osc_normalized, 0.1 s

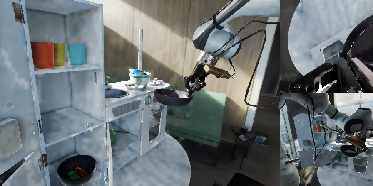R 473 -234 462, 29 14 -94, 35 90 25, 5. Camera 56 490 677, 71 -66 -26, -67 -74 4

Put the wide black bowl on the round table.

[0.003, -0.014, -0.078, 0.003, -0.002, 0.006, 1.00]
